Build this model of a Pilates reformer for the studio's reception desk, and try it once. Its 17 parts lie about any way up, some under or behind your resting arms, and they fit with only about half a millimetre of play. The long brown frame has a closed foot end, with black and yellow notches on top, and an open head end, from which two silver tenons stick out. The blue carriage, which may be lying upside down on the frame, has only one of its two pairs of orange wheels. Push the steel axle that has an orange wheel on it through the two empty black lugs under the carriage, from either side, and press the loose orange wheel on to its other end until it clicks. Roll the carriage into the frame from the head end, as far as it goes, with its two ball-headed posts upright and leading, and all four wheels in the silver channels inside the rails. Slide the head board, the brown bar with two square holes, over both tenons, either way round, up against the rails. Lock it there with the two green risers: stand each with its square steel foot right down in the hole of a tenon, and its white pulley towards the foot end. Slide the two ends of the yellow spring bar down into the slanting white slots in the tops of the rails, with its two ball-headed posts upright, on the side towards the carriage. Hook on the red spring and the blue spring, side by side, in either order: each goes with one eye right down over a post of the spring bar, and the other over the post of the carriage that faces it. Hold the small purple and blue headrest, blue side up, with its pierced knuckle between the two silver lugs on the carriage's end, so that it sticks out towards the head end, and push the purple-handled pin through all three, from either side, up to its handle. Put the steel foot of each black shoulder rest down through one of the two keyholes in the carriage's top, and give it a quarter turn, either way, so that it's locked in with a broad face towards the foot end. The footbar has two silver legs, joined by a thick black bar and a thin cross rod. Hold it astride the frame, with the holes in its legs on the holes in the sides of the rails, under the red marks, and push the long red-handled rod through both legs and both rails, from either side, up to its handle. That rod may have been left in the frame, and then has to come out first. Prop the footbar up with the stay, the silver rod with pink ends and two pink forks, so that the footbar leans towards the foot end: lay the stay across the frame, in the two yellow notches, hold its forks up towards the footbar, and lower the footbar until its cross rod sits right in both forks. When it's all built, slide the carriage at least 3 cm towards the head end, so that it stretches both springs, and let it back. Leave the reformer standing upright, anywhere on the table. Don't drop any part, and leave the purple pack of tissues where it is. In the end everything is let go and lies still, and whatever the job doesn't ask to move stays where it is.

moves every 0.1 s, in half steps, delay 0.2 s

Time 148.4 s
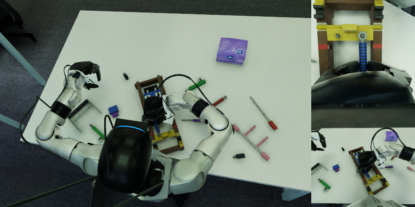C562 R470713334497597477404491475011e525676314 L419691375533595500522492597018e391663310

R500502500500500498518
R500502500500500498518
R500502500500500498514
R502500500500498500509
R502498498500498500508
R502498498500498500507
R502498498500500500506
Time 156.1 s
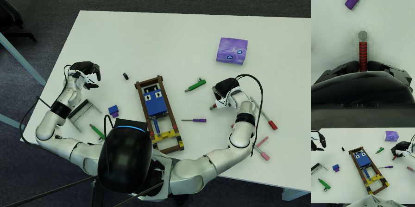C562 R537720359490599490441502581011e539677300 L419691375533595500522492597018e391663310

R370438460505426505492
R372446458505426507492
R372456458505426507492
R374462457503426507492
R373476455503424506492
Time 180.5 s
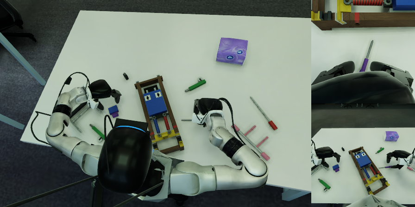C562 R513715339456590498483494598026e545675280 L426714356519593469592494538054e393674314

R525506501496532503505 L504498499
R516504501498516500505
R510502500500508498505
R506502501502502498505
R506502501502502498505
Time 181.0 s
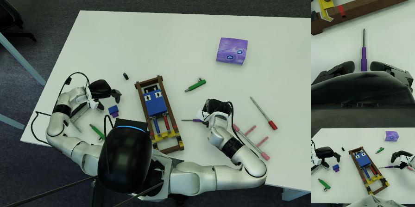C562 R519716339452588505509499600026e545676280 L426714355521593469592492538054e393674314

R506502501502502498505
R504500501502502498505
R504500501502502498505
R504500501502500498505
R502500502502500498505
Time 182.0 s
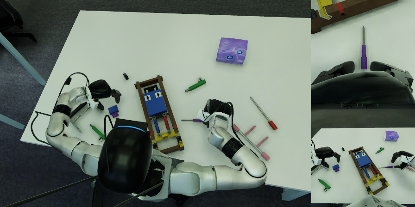C562 R520716339454588507511498599026e545676280 L426714355521593469592492538054e393674314

R500500500500500500505
R500502500500500500505
R500502500500500500505
R498508500500500500505 L500506500
R496514501500500500505 L500512498
R494526499500500500505 L501524496
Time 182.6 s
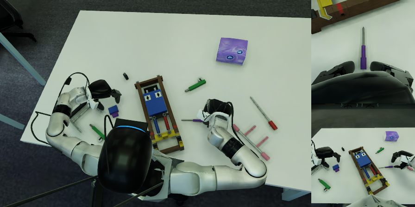C562 R519716340454588507510498599026e545677280 L426714355521593469592492538054e393674314

R494530499500500500505 L501530496
R494528499500500500505 L503528495
R496518501500500500505 L502518498
R496516501500500500490 L502516498
R496516501500500500490 L504516497
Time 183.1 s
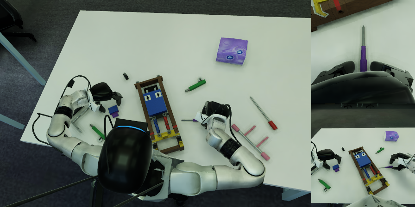C562 R518721340453588507510498599026e545680281 L426719355521593469592492539054e393676314

R496518499500500498493 L502518498499500504500
R498516498 L502516498
R498516498 L502514498
R500514498 L501514496
R498510498 L502510498
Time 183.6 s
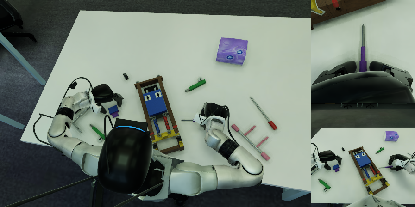C562 R517724340454588507510497599022e544682281 L427721354521593469592493539054e393677314

R500506498 L502508498
R500504498498500500480 L502504500500502500460
R498504498498500500480 L500504500500502500460
R498502498498500500489 L500504498500502500460
R498502498498500500492 L500504498500502502465
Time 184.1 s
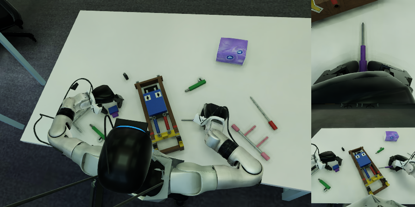C562 R517725340454589507510497599013e544683282 L427722354521593469592493539043e393677314

R498502498498498500492 L500504498500502502465
R498502498498498500492 L500504500498500502465
L500502500
hold
hold
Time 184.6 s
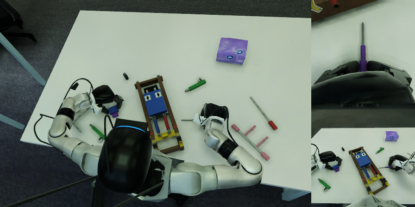C562 R517725340454589507510497599011e544683282 L427722354520593469592493538039e393677314

hold
R500496498 L500496498
R500488498 L500490498
R500482498 L500482498
R500474502 L500476500
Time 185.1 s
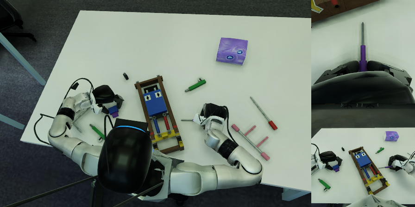C562 R517725340454589505509499600011e544682282 L427722354519593468592494538039e393677314

R503474506 L502476502
R503480506 L505480503
R503486506 L505486503
R503488506 L505488503
R503490506 L503488504
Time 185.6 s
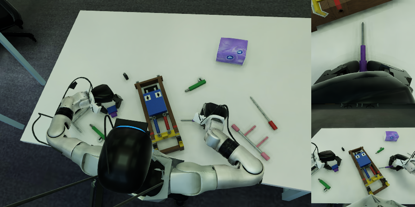C562 R516723339454589504509500600011e544681282 L427720353519592467592495539039e392676313

R503490506 L503488504
R503492506 L503490504
R503494504 L503492504
R503496504 L503494504
L500496502
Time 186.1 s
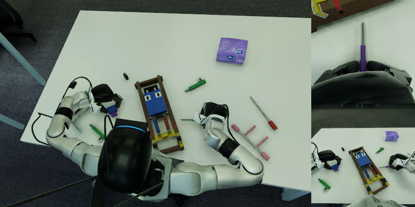C562 R517722340454589505509499600011e545681282 L427719354519593468592494539039e392676313

hold
hold
hold
hold
R498496521503500506492 L511486514504500501490
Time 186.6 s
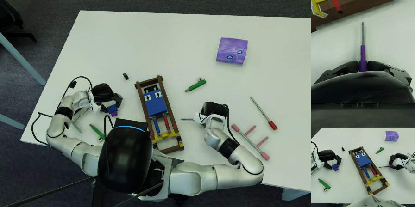C562 R517722340454589506509498600011e544681282 L427719354520593468592493538039e393675313

R496494542506500509492 L521474526506500501490
R490492563506498511493 L537466542509498502490
R488492574504494511493 L550466547509498502490
R487492578504492511493 L553466553509498502490
R494498554501496506493 L540476537506498501490
R492496553501494504493 L539482535506496501490
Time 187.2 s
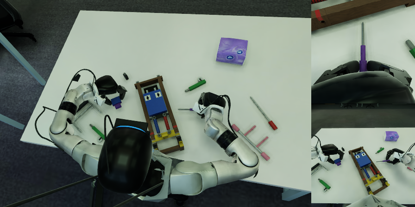C562 R514719351447584509508495600011e542683289 L434713361519595474592492538039e395675317

R481492561501490504493 L546484540507496503490
R471488573499484504493 L564480549509498502490
R484496552498490502493 L541490535505496505490
R480496547495488497493 L541496531503494506490
R465492550493482495493 L555498530505496505490
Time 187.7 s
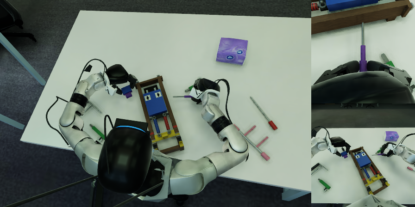C562 R509717366441581505500494600011e535684301 L447707371520596480592488538039e403676325

R454486556491476494493 L570496533505498505490
R470496543491482494493 L548498527505496505490
R475498527490484490493 L541504521503496506490
R473496519489484488493 L535508514
R474494515491486485493 L535508512
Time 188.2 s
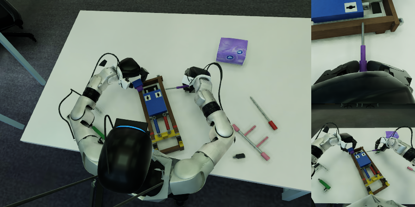C562 R501715376443582493487500599011e526681312 L458707377520596483590488541039e411677330

R478496512492486489493 L531506510
R486496511494490489493 L524504510
R487498507494492491493 L520504506
R491498504496494491493 L516504507
R491496504496492491493 L517504505
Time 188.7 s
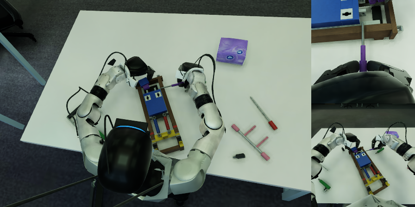C562 R496714379448584484479506598011e519679317 L464709378520597483590489542039e416678332

R487494505496490491493 L519504504
R486494503496492491493 L519504504505500503490
R492496502497494493493 L517502503
R496498501499496494493 L511500502
L508500498503504504490
